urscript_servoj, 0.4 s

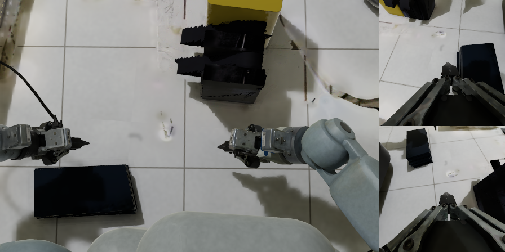R joints -64 54 -9 94 -11 -13 -49, 275 -23 102, 4 65 -76, 100 -4 1, 0. L joints 84 -36 -17 -84 -4 -12 52, 261 282 102, 14 -63 -76, -98 -21 -1, 0. Camera 99 36 1434, 16 1 -99, 7 -100 0
servoj([-1.1120, 0.9481, -0.1585, 1.6462, -0.1995, -0.2205, -0.8634]) # right
rq_move(255) # right
servoj([1.4624, -0.6266, -0.2923, -1.4739, -0.0717, -0.2052, 0.9071]) # left
rq_move(255) # left

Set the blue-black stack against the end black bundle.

servoj([-1.0712, 1.0100, -0.2465, 1.6594, -0.2840, -0.2814, -0.8881]) # right
servoj([1.5699, -0.5599, -0.3439, -1.4495, -0.0948, -0.2964, 0.8907]) # left
